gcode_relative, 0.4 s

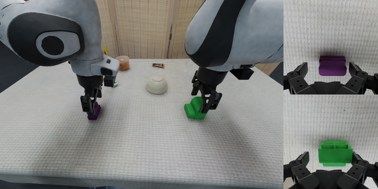R 407 -218 53, 1 0 -100, -100 -2 -1, 85. L 402 174 46, 0 16 -99, -100 -3 0, 85. Camera 105 -17 362, 74 3 -67, 2 -100 -2

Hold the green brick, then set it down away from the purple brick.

T1 G91 G1 X0.3 Y0.4 Z29.5 A0.0 B0.0 C0.0 S84.5
T2 G91 G1 X0.5 Y-4.5 Z28.0
